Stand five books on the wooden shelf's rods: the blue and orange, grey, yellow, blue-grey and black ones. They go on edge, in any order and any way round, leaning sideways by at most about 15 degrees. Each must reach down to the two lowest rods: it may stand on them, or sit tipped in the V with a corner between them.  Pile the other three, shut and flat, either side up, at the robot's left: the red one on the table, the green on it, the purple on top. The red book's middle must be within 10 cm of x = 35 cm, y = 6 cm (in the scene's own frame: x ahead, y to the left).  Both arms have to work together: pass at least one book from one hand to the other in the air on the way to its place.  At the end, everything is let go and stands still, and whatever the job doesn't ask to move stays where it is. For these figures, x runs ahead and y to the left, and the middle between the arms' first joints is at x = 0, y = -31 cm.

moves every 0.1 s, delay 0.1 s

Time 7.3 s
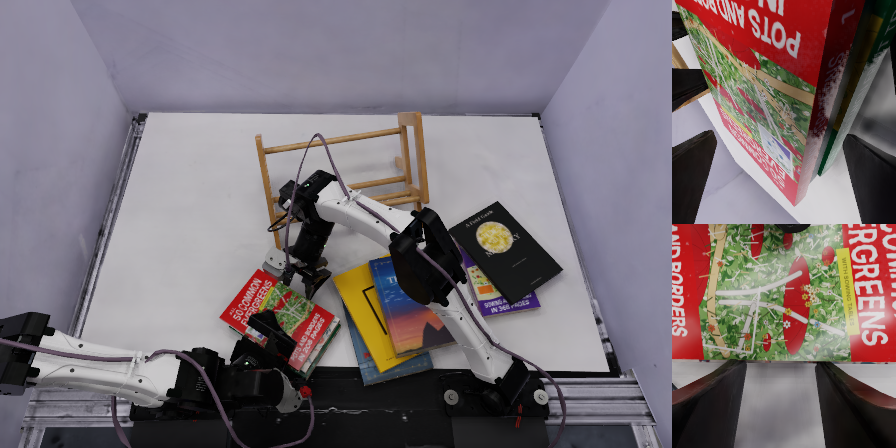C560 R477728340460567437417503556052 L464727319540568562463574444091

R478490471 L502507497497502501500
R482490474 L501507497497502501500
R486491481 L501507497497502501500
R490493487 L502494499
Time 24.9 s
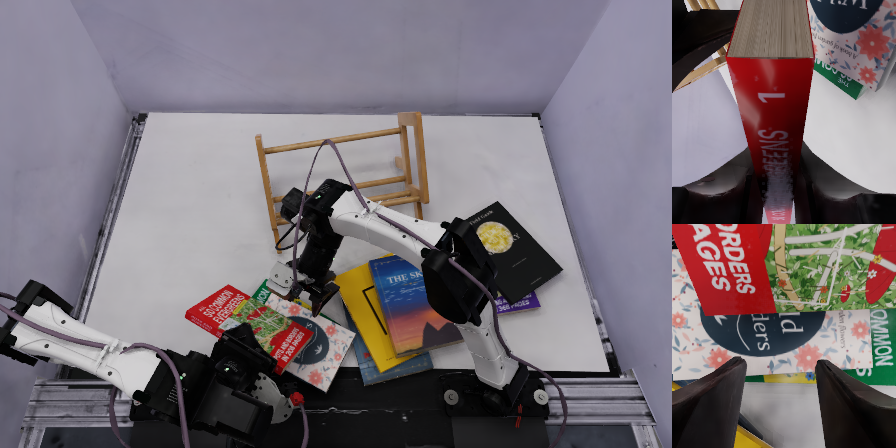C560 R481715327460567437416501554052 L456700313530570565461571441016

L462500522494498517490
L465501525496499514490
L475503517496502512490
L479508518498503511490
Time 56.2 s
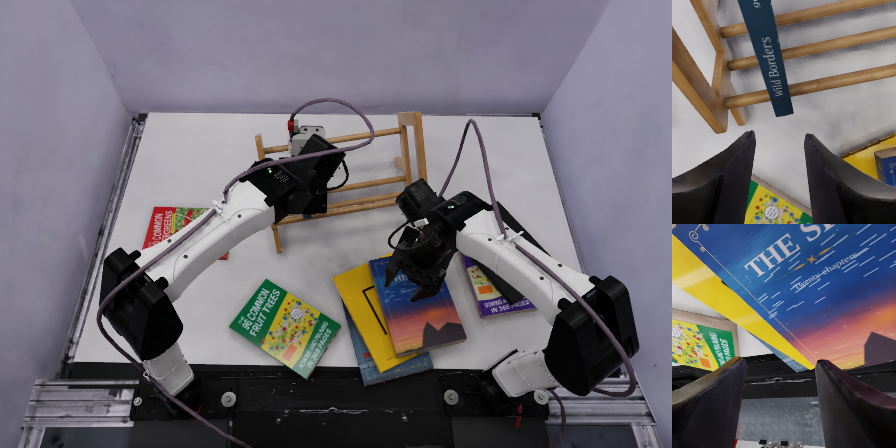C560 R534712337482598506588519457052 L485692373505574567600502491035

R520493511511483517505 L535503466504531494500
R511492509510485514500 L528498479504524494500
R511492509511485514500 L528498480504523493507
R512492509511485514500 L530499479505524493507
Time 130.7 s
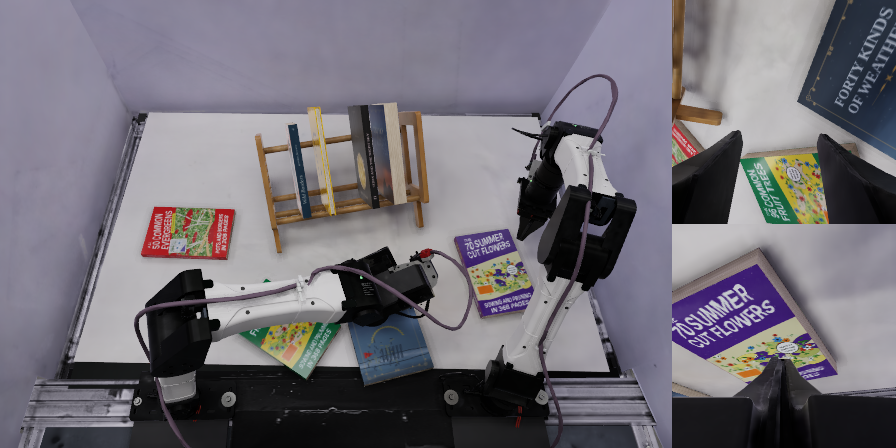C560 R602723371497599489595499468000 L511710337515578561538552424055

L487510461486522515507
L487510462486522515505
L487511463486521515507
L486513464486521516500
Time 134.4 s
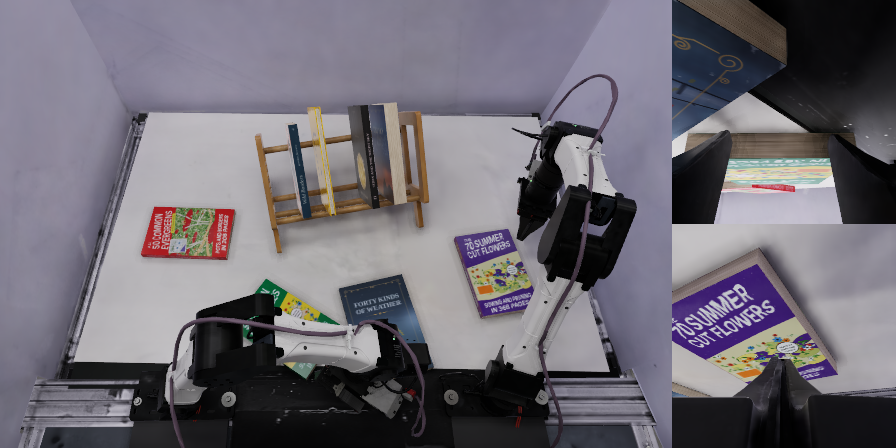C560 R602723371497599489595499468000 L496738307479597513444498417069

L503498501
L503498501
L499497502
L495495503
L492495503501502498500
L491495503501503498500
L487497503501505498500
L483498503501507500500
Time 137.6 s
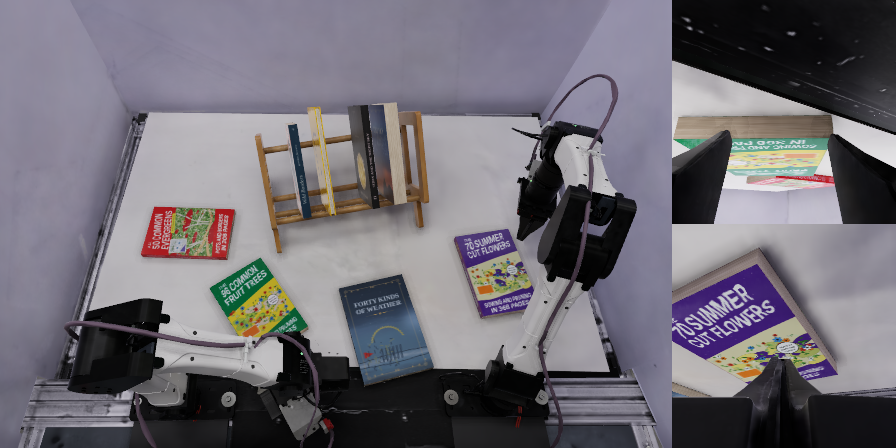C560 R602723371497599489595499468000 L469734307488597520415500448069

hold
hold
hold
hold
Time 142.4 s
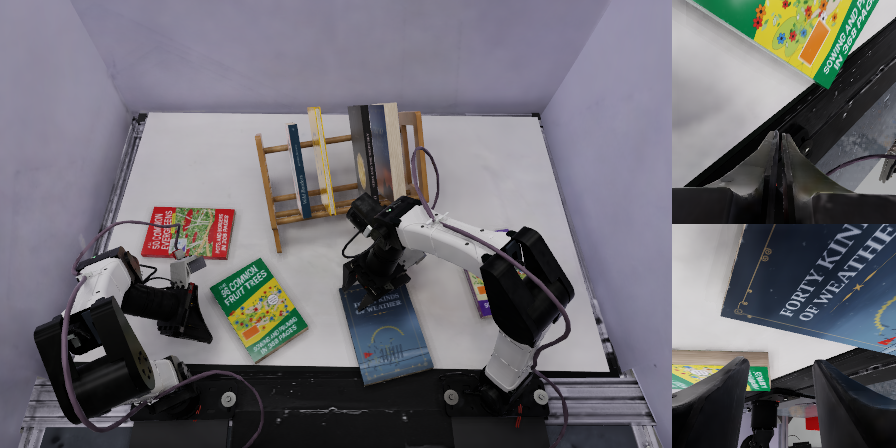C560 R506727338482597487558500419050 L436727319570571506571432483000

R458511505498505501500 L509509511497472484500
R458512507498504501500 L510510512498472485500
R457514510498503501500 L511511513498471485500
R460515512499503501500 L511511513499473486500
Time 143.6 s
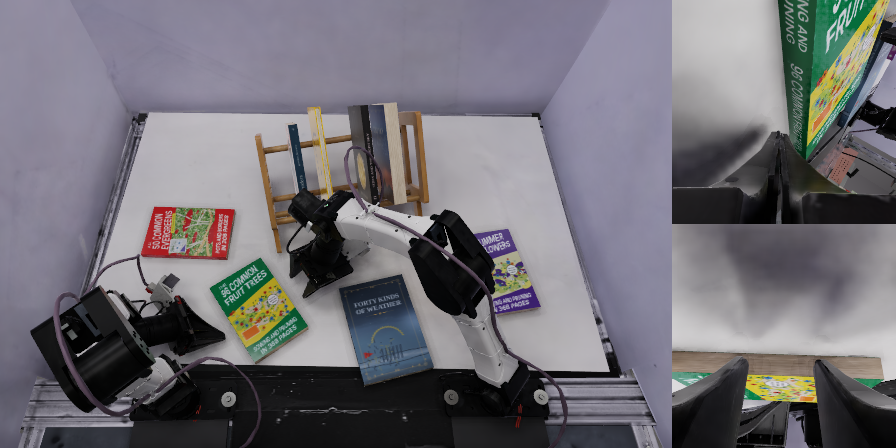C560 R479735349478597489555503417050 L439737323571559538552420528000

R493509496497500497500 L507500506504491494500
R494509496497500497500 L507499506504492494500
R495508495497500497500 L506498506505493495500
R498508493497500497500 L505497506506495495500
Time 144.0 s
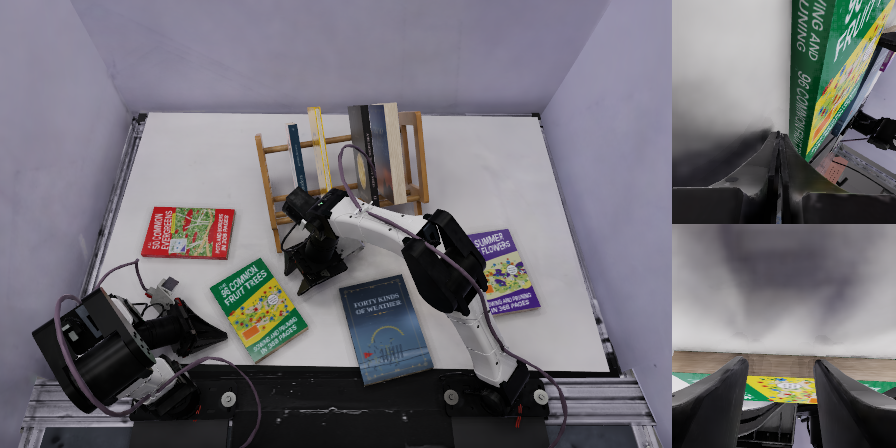C560 R477736350478597489555503417050 L440738324570559541549419533000

R501507493497500497500 L505496505506496496500
R501506493497500497500 L505496504506497496500
R501506493497500497500 L506495503505497496500
R501506493497500497500 L506495502505497495500
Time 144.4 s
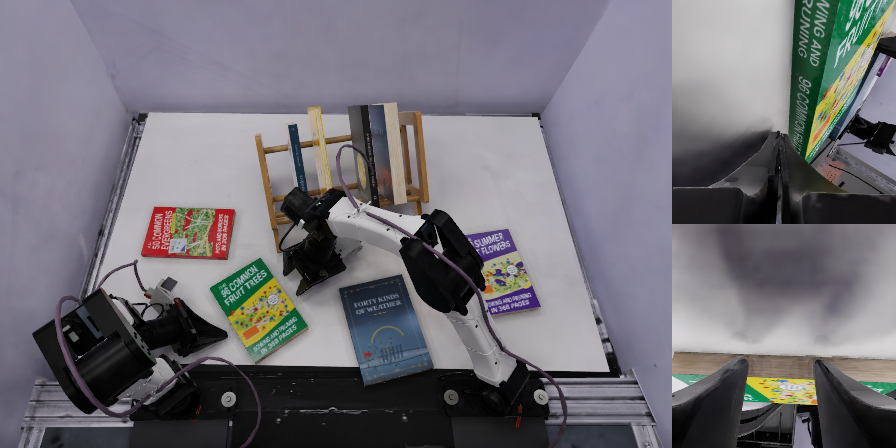C560 R476736350478597489555503417050 L440738324569558543548419533000

R502506493497500498500 L505495502504498496500
R502504495 L503496502504499497500
R501501497 L502498502503500498500
R501501498
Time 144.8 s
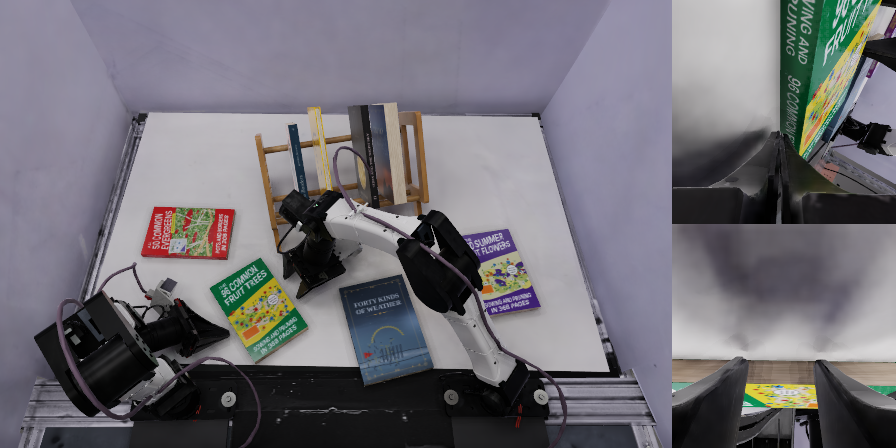C560 R477738349480597487555500417050 L441737325570554546544416531000

hold
hold
hold
hold
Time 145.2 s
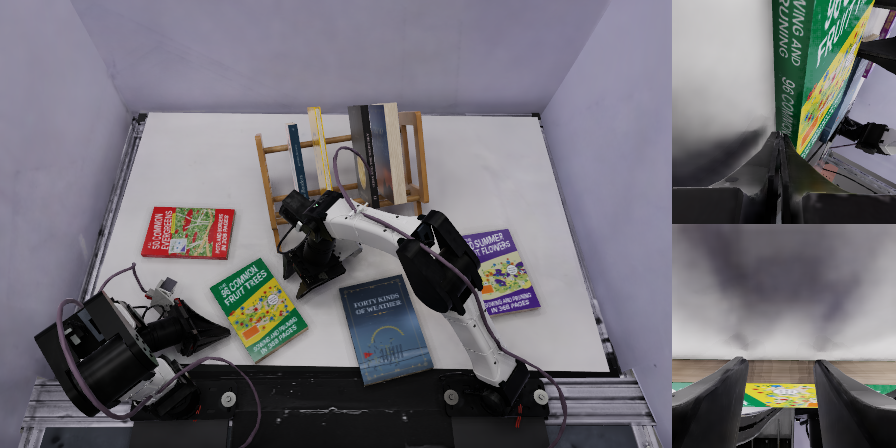C560 R476738349480597487555500417050 L441737325570553547544415530000

hold
hold
hold
hold
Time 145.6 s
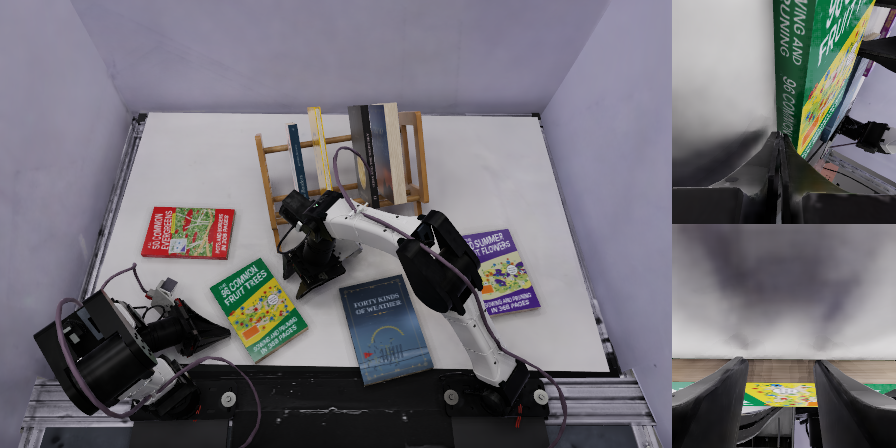C560 R476738349480597486555500417050 L441737325571553547544415530000

hold
hold
hold
hold
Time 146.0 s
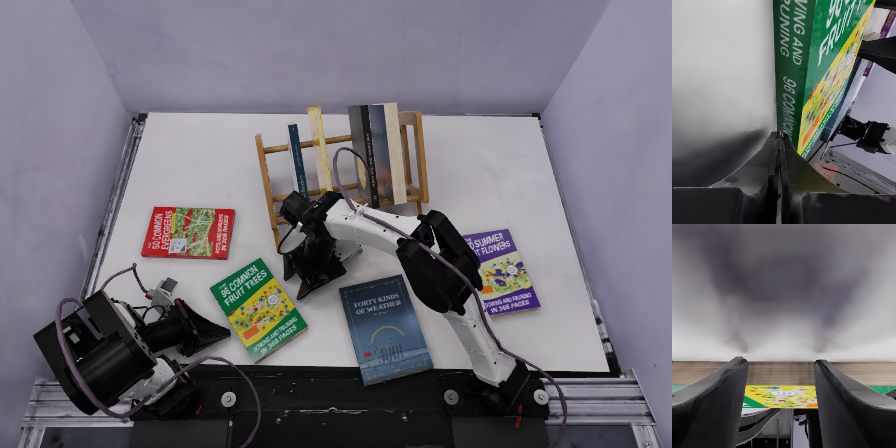C560 R477738348480597486555499417050 L441737325571553547544415530000

R496503497 L498504499499500502500
R493506493 L497507498499500503500
R489509489 L497507498499500503500
R485510488 L497507498499500503500
R486508492 L498506498499500503500
R487507496 L498505498499500503500
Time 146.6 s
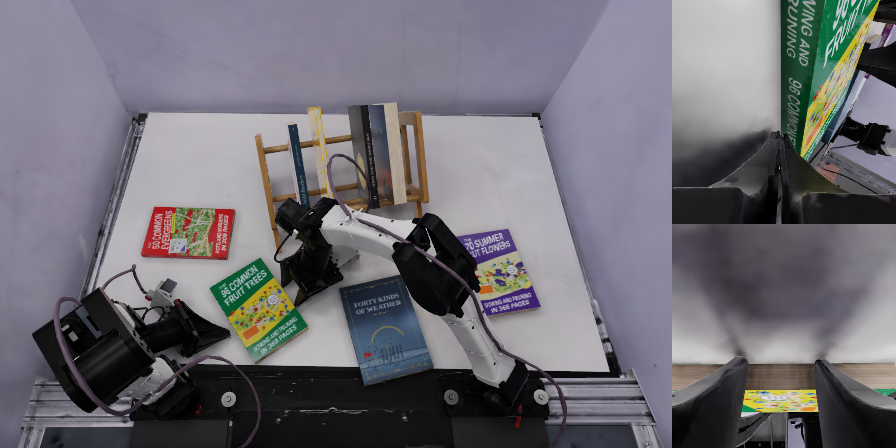C560 R474740344481597485556498417050 L441738325570553547544415530000

R487507497 L499504498499501503500
R487507497 L498504498499501503500
R487508496 L500503500
R487509496 L503502502
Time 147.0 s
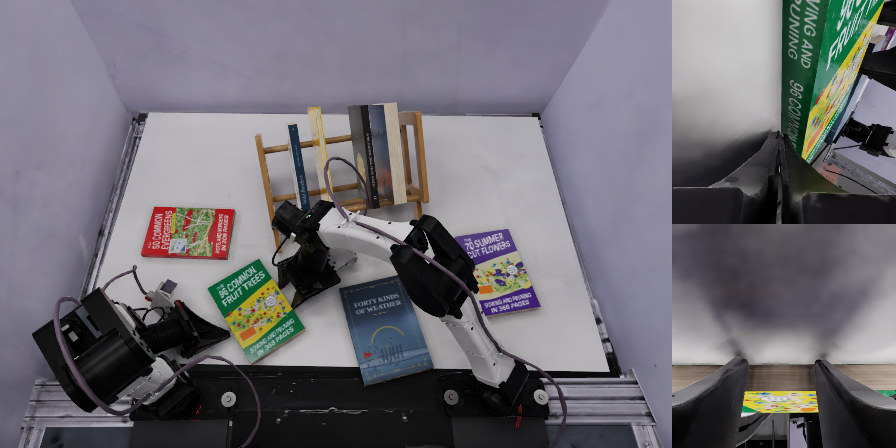C560 R473740344481597485555498416050 L441739324569555547545416531000

R488506497 L506500504
R489504497 L508499506
R489503497 L507499506499499499500
R488503496 L506499505500498497500
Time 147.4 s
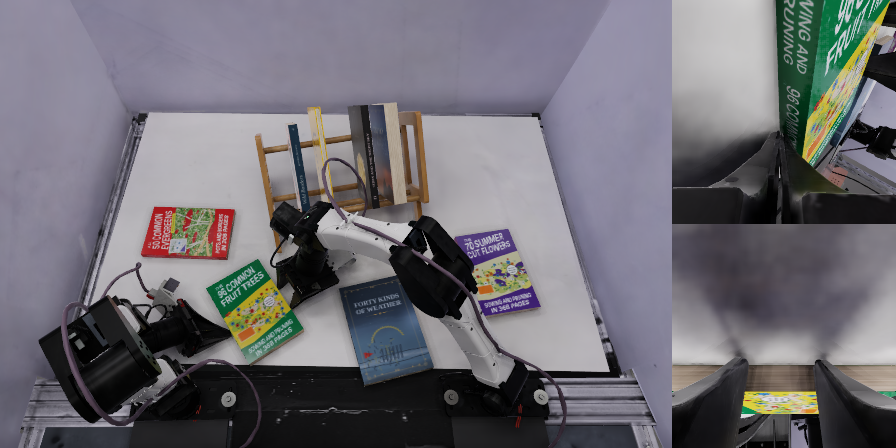C560 R473740344482598487554498416050 L442739325568557546549418530000

R487503494 L505499504500498497500
R486503493 L504499503501499497500
R486503493499498502500 L504499502
R486503493499498502500 L504499502
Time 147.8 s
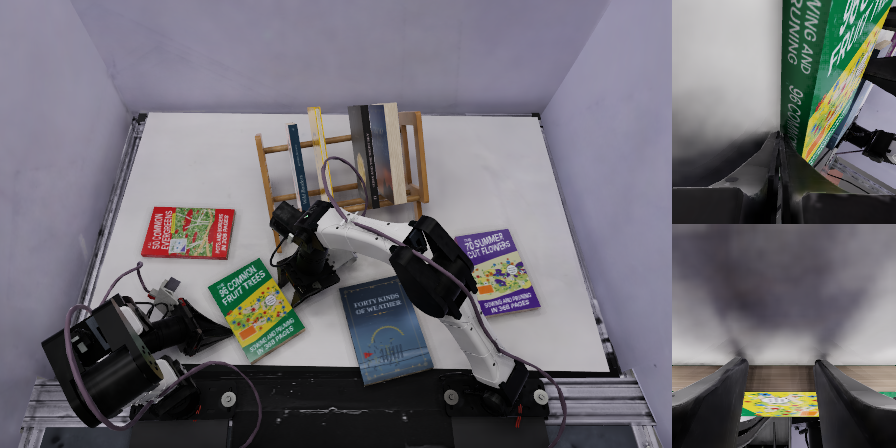C560 R474740345483598487554498416050 L442739326568557546547418532000

R486503493499498503500 L504499502
R486503493499498503500 L504499502
R486503493499498503500 L504499502
R486503493499498503500 L504499502
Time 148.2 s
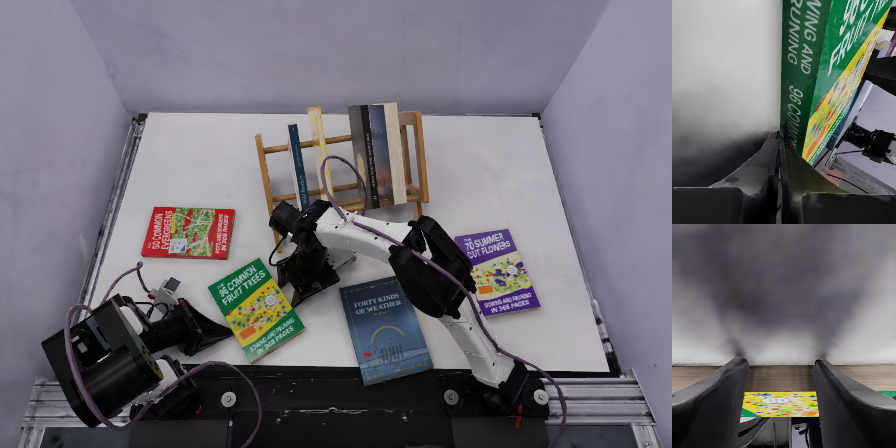C560 R474740345484598487554498416050 L442739326568557547547418532000

R486503493499498503500 L504499502
R486503493500498504500 L504499502
R486503493500498504500 L503499502
R486503493500498504500 L504499502
R486503493500498504500 L503498502502501498514
R486503493500498504500 L503498502503500497506
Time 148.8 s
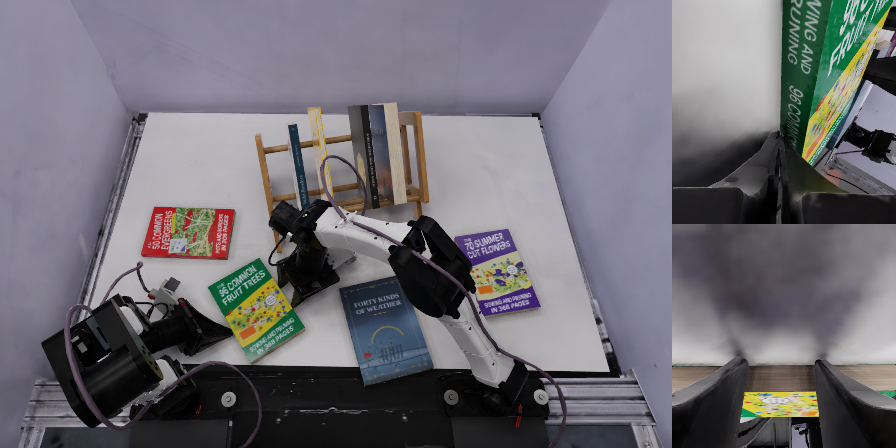C560 R474740345484598487554497416050 L442739326568557547547418532000

R486503493500498504500 L503497502503500496508
R484503491499499504500 L502498501503501496500
R485503491499498504500 L503497501503501496507
R485503492499499504500 L503497501504501496507
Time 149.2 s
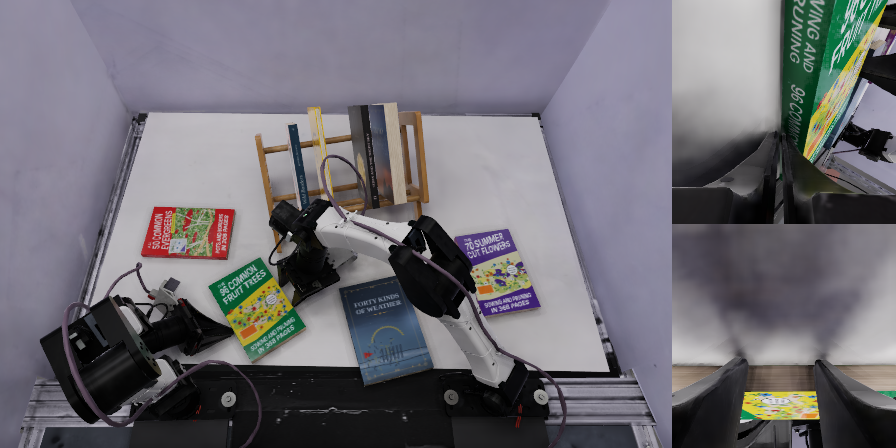C560 R474740345485598488554498416050 L442739326569554548544416532003

R485503492499499504500 L503496501504501496512
R485503491498499504500 L502495501504501496510
R485503491498499504500 L503494501504502496517
R484503490498499505500 L502493501503502497513
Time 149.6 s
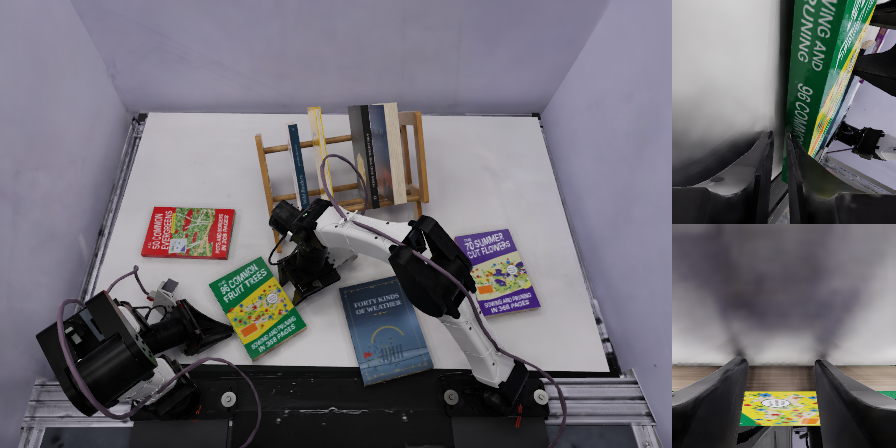C560 R474740346486598489555498416050 L442738326570551550541414530012

R484503490498499505500 L502492501503502497520
R483503489497499506500 L501493501503502497514
R483503488497499506500 L502492501502502498521
R482503487496498506500 L502492501502502499515
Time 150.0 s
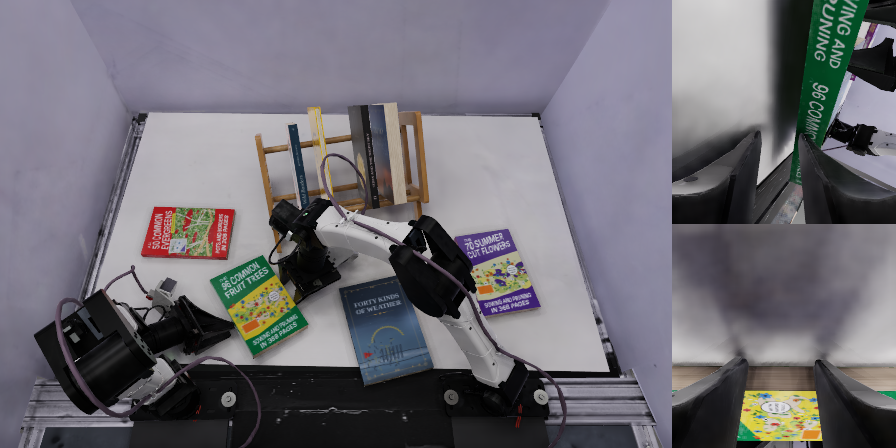C560 R475740346486599490554499416050 L442736326572548551538412528030

R482503487496498506500 L502491501501502500523
R481503486496498506500 L502492501501502501516
R481503486496498506500 L502491501500502500523
R481503485496498506500 L502492501500502500516
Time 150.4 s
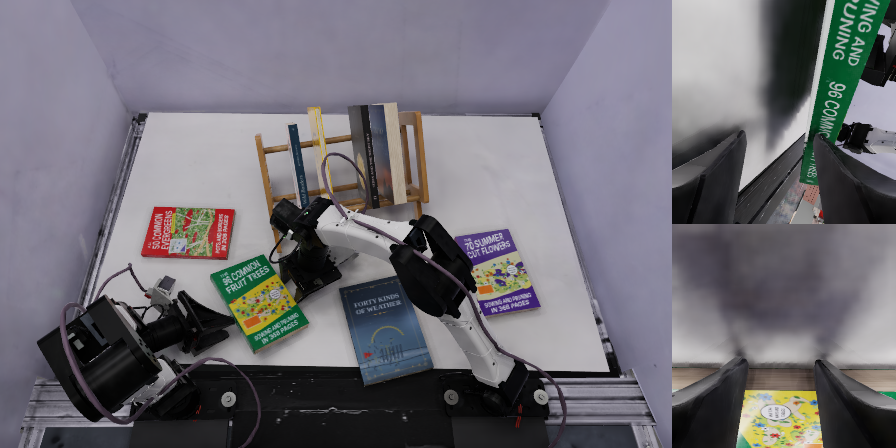C560 R475740347487599490554499416050 L442733327572547552538412527052

R481503485496498506500 L503491502500502498514
R481503484496498506500 L504491502501503498506
R481503484496498506500 L506489503503503496500
R481503484496498506500 L508486505504502494500
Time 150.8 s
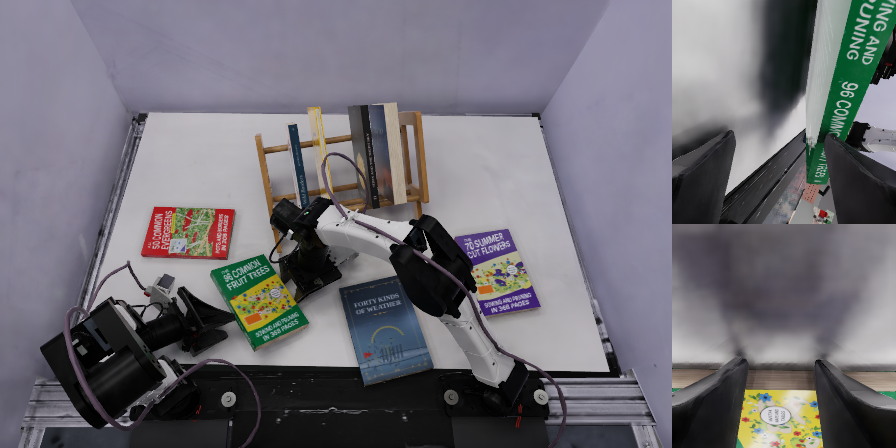C560 R475740347487599490554499416050 L443732327572546551538411526064

R481503484496498506500 L509483506506502492494
R481503484496498506500 L512480507507502490494
R481503484496498506500 L514477508507502487490
R480503484496498506500 L515476509508501486495
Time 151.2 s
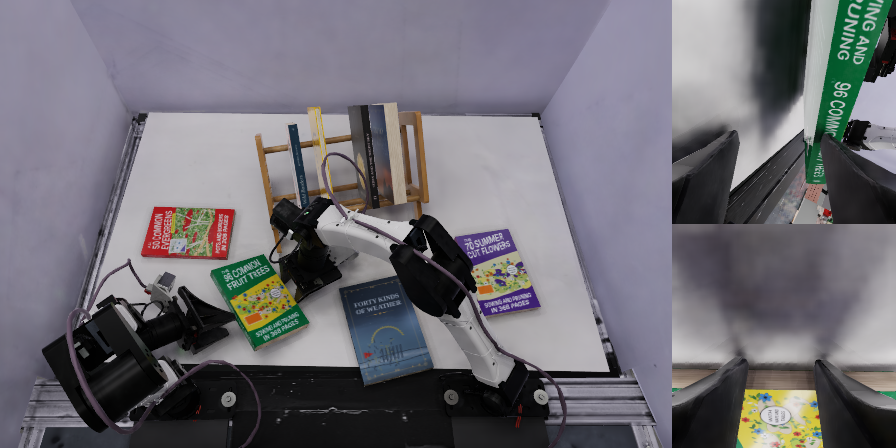C560 R475740347487599490554499416050 L443730328573544552538410523057

R480503484495498506500 L516474510508501485492
R479503483495498507500 L517474509508500484495
R479503482495498507500 L517475508508501484493
R478503481495497507500 L515478507507501485500
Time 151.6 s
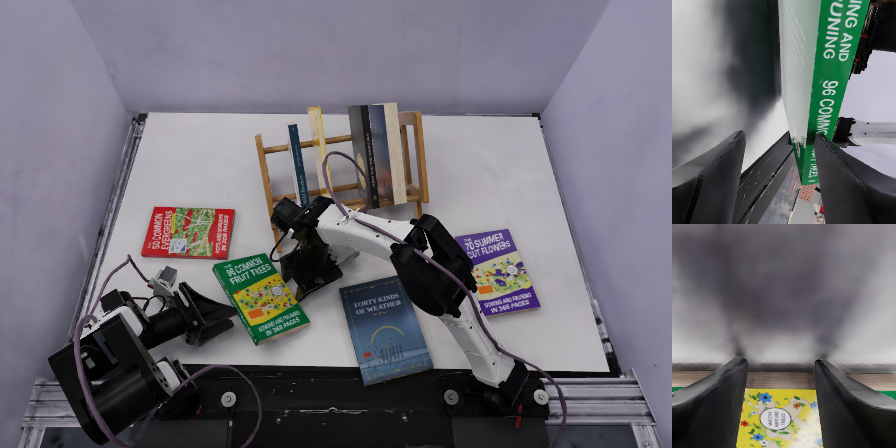C560 R476740348487599491554499416050 L447725330577533555529406516049

R478503481495497507500 L512478505504501489508
R479503482495497507500 L509475503502501492510
R480503482495497507500 L507471502502501494521
R484503485496497505500 L506469502501501493514
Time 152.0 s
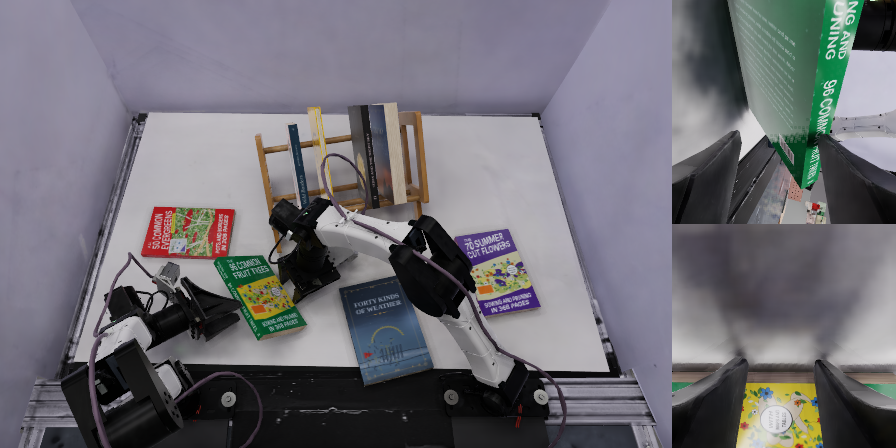C560 R473740345484598489554499416050 L449719332579525557523403510060

R490503490497498503500 L507479502494501498507
R500503499 L509486504490502504500
R508503507 L509492506488502509489
R510503508502501497500 L506498508486500513490
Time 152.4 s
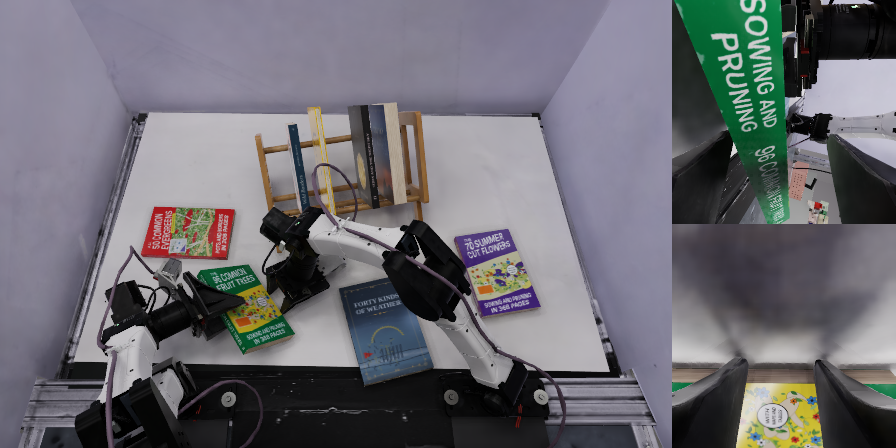C560 R467740341479596484556499417050 L452717331579532553529405514066

R510503508502501497500 L503503509484498515483
R510503508502501497500 L502507509483496517489
R511503508502501496500 L501508510484496519482
R510503508502501497500 L501509511485496520489
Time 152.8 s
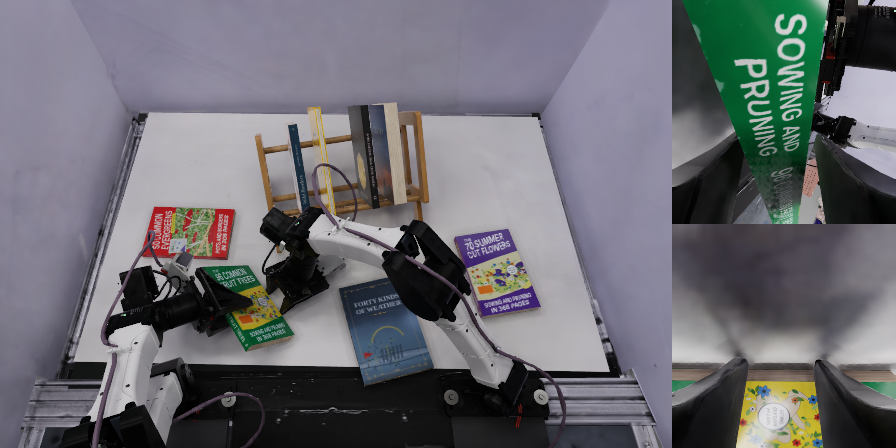C560 R467740341478596484556499417050 L454721331572552545545415526047

R510503508502501496500 L499504511490495514490
R510503508502501496500 L497498512495495509500
R509502506502501497500 L496494511499494504500
R508502504502500497500 L498490512501496501500
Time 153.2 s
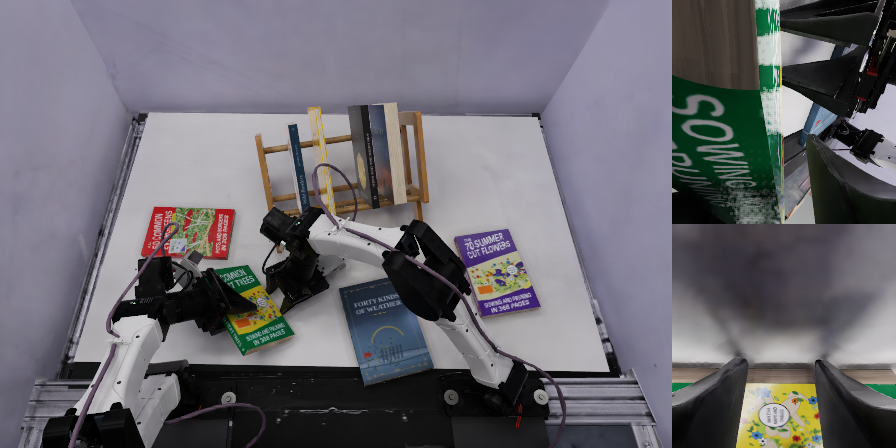C560 R467740341478596484556499417050 L454725331564566539555425537038

R507502504502500497500 L500487512503498500500
R507502504502500497500 L500486512504499499500
R506502505502500497500 L500487511504499499500
R506502505502501497500 L501490508504499499500
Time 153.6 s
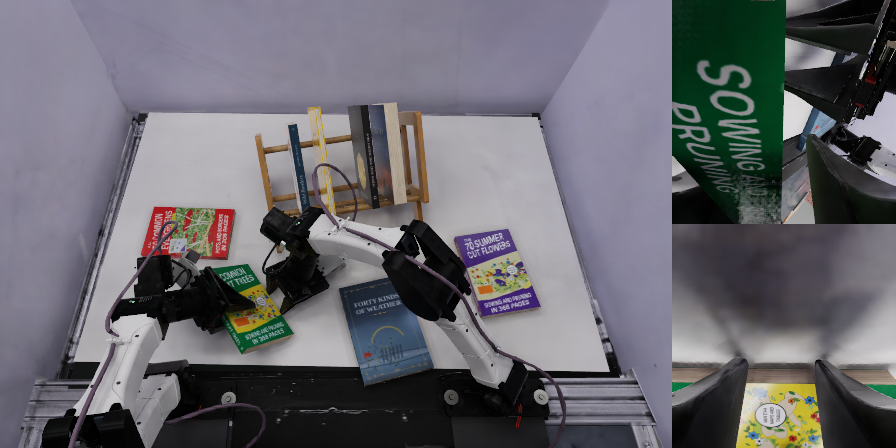C560 R467740341478596484557499418050 L453723333562566541555425537038

R506502504502501497500 L501494505503500499462
R506502504502500497500 L501496504502500499462
R506502504502500497500 L501496503503501499475
R503502501 L504493504504502497481
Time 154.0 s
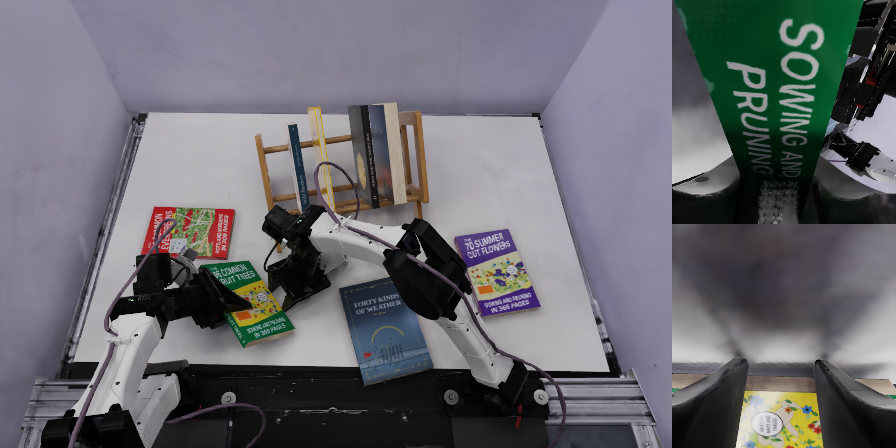C560 R468740342478596485556499417050 L453724333560568542555427539020

R503502500 L504494502503503497481
R503502500 L504494502503502498481
R503502500 L499481499503502498490
R503502500 L494469495502502498490
R503502500 L494471495
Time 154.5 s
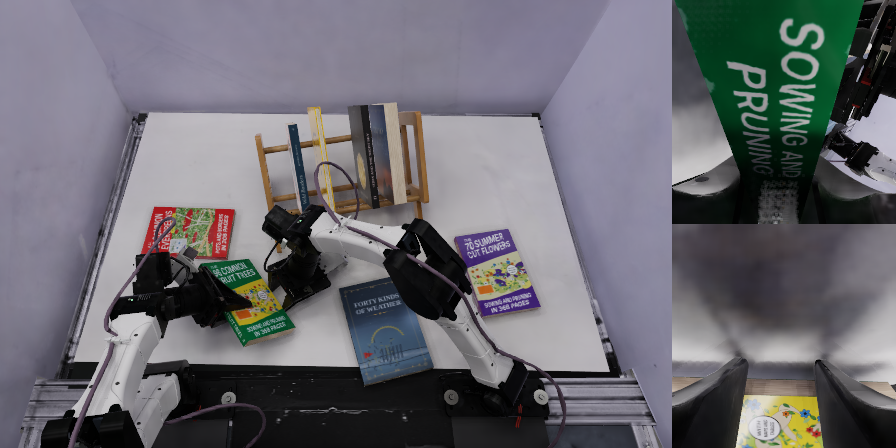C560 R468740342478596485556499417050 L453719334562565544554424536020

R503502500 L495485490
R503502500 L500505483493502501490
R503502501 L501513481490501501490
R503502501 L500512485492500501490
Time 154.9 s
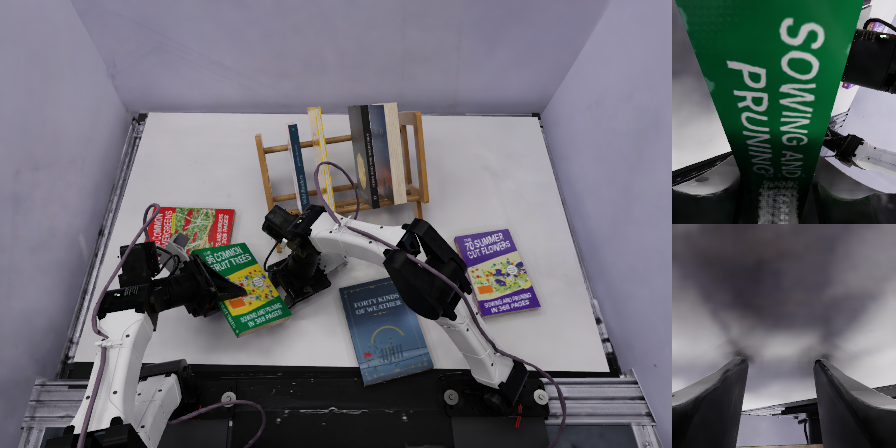C560 R468740342478596485556499417050 L452713336563562546554422532020

R503501502 L499511487493500502490
R503502502 L499511488494500502490
R504502502 L499510490495500502490
R503502502 L498509493496499502490
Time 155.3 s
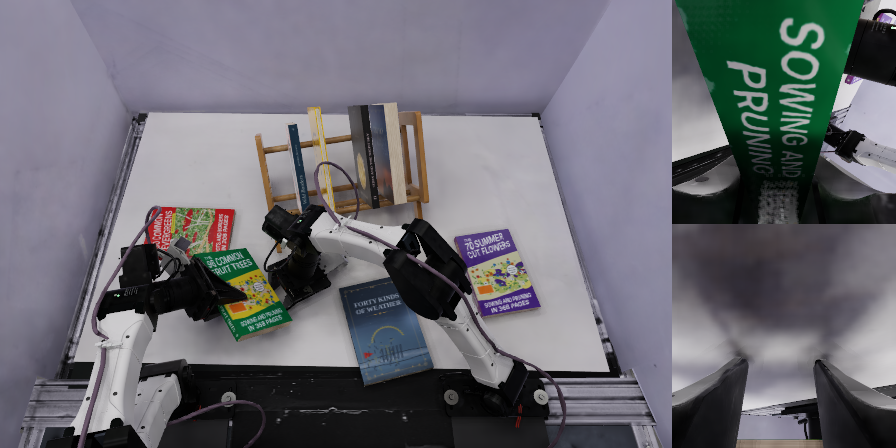C560 R468740342478596485556499417050 L452713333563564543554423534020

R503501502 L498508496497499502490
R503501502 L498507498497499501490
R503501502 L498506499
R503502502 L499503500
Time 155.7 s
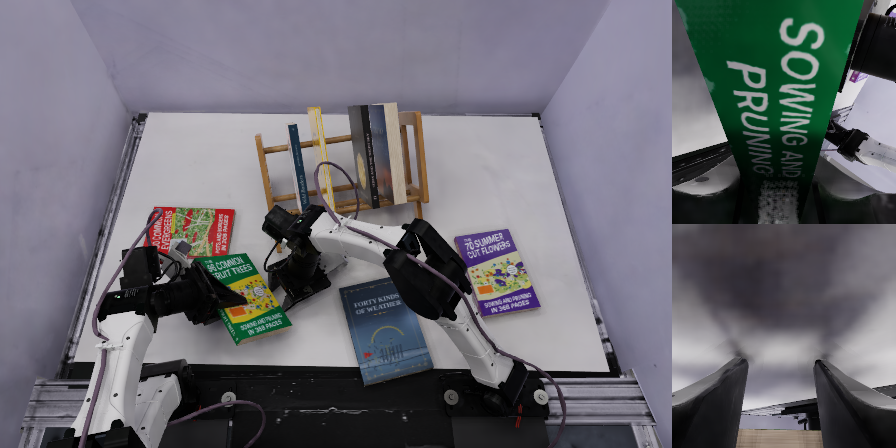C560 R468740342478596485556499417050 L452715332563566542555424536020

R503502502 L499502501
R503502502
R503502502
R503502502
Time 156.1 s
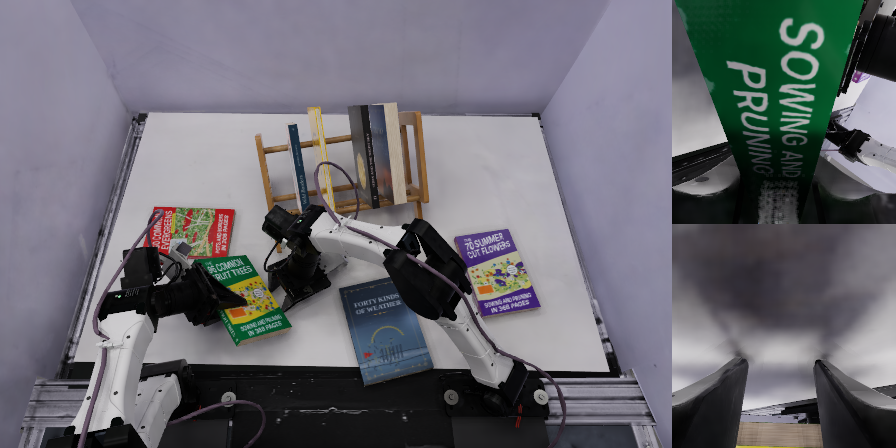C560 R468740342478596485556499417050 L452716332563566541555425537020

R503502502
R503501502 L500499502
R503502502
R504502502
R503501502
R503502502
R508486505 L497489498
R513471508 L495480494
R512472507 L483472499503496502490
R507473504 L475464505507494503490
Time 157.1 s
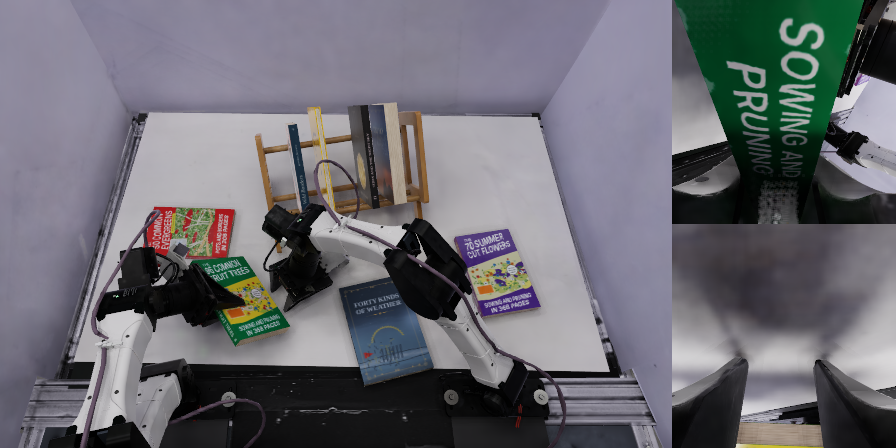C560 R471740343484598486557498418050 L449714332561567543554426540020

R499473502499502504500 L469462510509492505490
R495473500499502506500 L469473515509492503490
R493473500499502506500 L473483520508493500490
R493473500498502506500 L473492525508493498490
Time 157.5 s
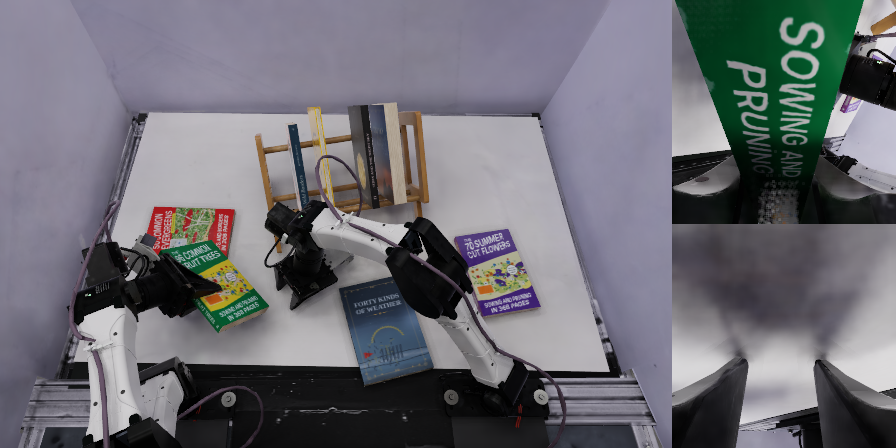C560 R473740343487598486557496418050 L437707337549567556552426542020

R492474500499502507500 L481492523508495498490
R488475501499501508500 L480491531512494499490
R486478503501501509500 L480490536514493499490
R487484501500501507500 L477493542514490497490
